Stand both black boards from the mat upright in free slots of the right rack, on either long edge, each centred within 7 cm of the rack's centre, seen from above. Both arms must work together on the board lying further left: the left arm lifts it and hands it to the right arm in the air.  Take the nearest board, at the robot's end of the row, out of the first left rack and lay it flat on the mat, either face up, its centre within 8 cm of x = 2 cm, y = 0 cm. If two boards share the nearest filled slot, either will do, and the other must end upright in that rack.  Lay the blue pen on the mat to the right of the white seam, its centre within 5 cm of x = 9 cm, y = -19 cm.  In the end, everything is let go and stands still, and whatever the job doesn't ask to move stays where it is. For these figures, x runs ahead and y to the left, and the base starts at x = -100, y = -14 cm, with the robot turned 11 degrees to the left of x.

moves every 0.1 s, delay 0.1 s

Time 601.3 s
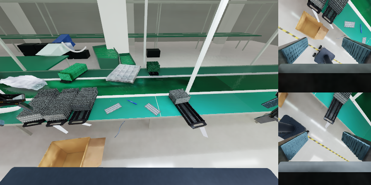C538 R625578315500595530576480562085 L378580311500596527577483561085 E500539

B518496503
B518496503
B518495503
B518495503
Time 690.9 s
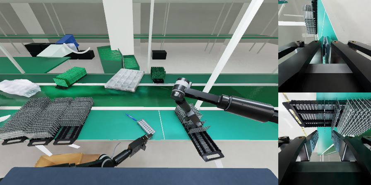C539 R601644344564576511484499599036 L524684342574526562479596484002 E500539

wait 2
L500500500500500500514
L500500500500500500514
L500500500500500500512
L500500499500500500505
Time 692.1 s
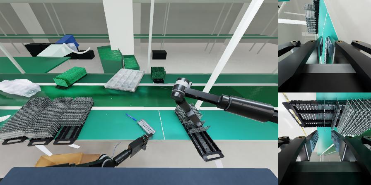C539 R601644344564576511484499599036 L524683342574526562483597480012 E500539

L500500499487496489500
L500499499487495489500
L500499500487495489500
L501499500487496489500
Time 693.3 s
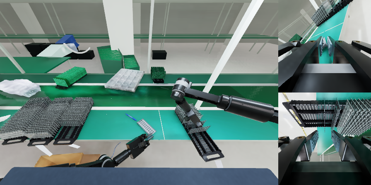C539 R601644344564576511484499599036 L524683341574526562539558429012 E500539

L500499499488496489500
L500499499488495489500
L500498500487495489500
L494486499491497493500
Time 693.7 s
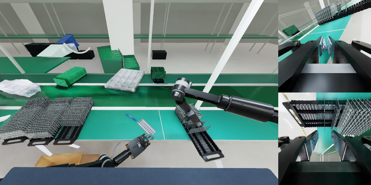C539 R601644344564576511484499599036 L524683341574526562551538423012 E500539

L488474498495498496500
L473470500497499497509
L463466501500500499509
L457468502501500501513
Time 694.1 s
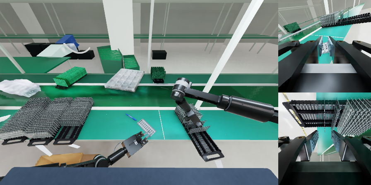C539 R601644344564576511484499599036 L517672340574526562557525422016 E500539

L454470502500500501509
L451472503500499501512
L451472504500499501509
L452472504500500501512
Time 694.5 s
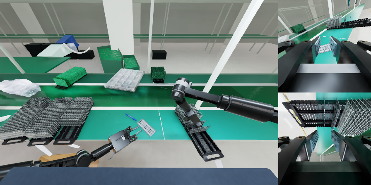C539 R601644344564576511484499599036 L498658341574526562557525422027 E500539

L452471504501500501509
L471485503502500501507
L491497502
hold
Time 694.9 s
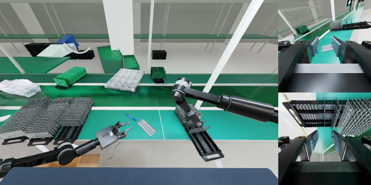C539 R601644344564576511484499599036 L484649342574526562557525422035 E500539

hold
hold
R494504503500500502500
R479515509501501508500
R459527515502502516500
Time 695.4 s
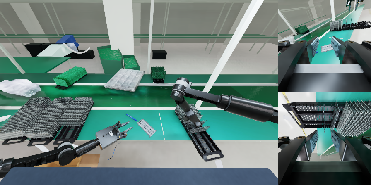C539 R599646345561578511484498599036 L484649342574526562557525422035 E500539

R441533521504503522500
R428533526505505526500
R420528528505506527500
R420519528505508527500
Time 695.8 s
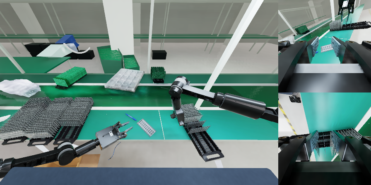C539 R577658354537592513491489599036 L484649342574526562557525422035 E500539

R428510526504508524500
R444504522503507519500
R466501514502504512500
R488500506501501504500
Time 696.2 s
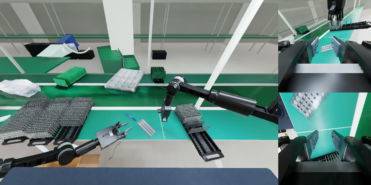C539 R545663366503598518508482598036 L484649342574526562557525422035 E500539

R498500501
hold
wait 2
R496502501500501501500
R484507503501502505500
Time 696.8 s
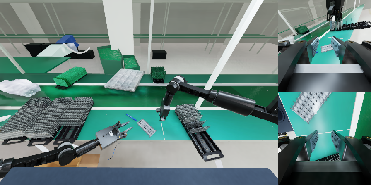C539 R543663367501598518509482598036 L484649342574526562557525422035 E500539

R468513507501503509500
R455518509501504513500
R445521511502506517500
R439521514502508519500
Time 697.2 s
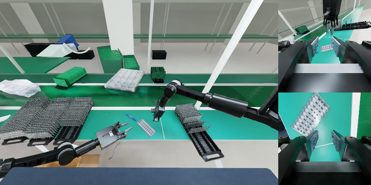C539 R531668370489597520516481597036 L484649342574526562557525422035 E500539

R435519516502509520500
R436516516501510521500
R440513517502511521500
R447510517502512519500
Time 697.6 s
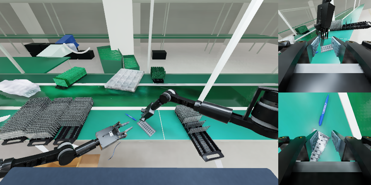C539 R501677378461588528537487592036 L484649342574526562557525422035 E500539

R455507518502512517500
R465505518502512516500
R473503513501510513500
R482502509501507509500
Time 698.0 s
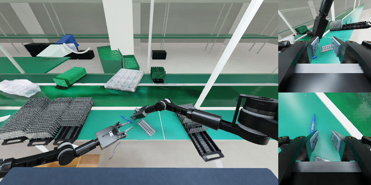C539 R483680386446575539555496584036 L484649342574526562557525422035 E500539

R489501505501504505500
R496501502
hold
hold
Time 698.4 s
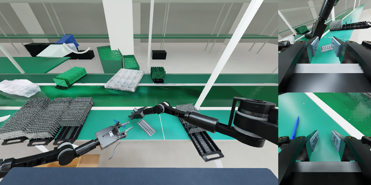C539 R479680388443571542559499580036 L484649342574526562557525422035 E500539

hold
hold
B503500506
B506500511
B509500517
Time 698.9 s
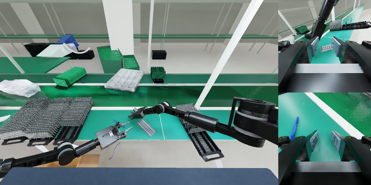C539 R479680388443571542559499580036 L484649342574526562557525422035 E500539

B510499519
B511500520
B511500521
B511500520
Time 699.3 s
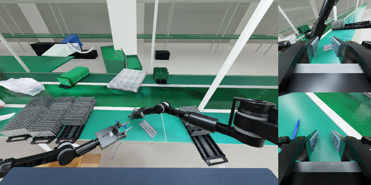C539 R479680388443571542559499581036 L483649342574526562557525422035 E500539

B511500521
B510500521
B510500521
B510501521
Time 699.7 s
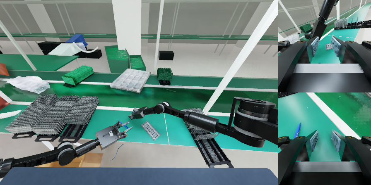C539 R479680384443571542559499581036 L484649338574526562557525422035 E500539

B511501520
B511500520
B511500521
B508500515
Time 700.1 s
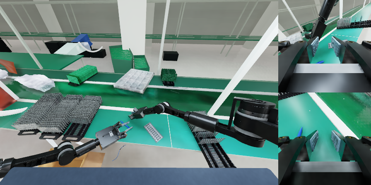C539 R479674390443571542559499580036 L484643344574526562557525422035 E500539

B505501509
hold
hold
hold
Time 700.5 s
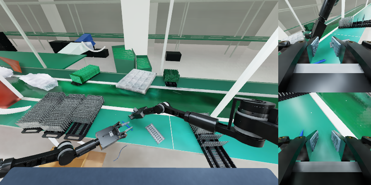C539 R481680386443571542559499581036 L485649340574526562557525422035 E500539

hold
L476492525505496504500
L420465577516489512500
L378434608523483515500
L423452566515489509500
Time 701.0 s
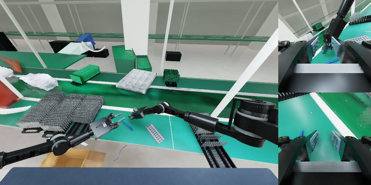C539 R481680386443571542559499581036 L464638361564523573561542433035 E500539

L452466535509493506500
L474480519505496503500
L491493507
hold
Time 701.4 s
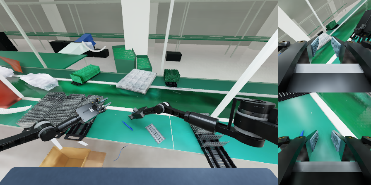C539 R481680386443571542559499581036 L444626377555518582563555446035 E500539

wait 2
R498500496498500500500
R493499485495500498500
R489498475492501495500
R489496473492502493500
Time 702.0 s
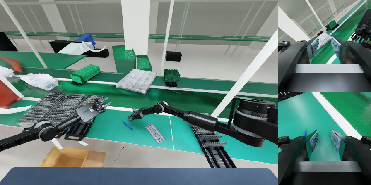C539 R479680382445574539561503579036 L444626377555518582563555446035 E500539

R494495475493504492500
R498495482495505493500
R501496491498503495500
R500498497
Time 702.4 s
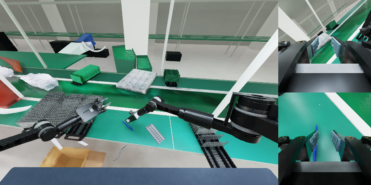C539 R477679373455583534566505575036 L444626377555518582563555446035 E500539

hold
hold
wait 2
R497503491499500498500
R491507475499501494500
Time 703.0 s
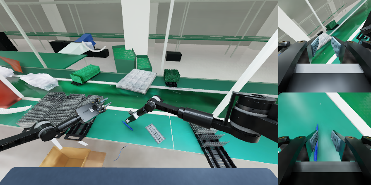C539 R477679372457584534566503575036 L444626377555518582563555446035 E500539

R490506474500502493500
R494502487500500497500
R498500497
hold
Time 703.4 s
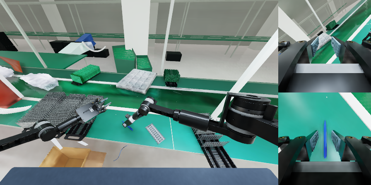C539 R474680364463586534567499574036 L444626377555518582563555446035 E500539

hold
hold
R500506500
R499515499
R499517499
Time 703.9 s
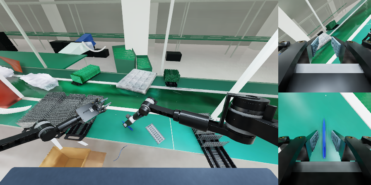C539 R474682364463586534567500574036 L444626377555518582563555446035 E500539

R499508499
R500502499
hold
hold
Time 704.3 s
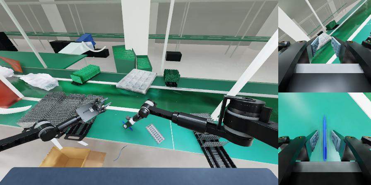C539 R474685364463587534567500574036 L444626377555518582563555446035 E500539

hold
R500500500500500500463
R500500500500500500463
R500500500500500500476
R500500500500500500493
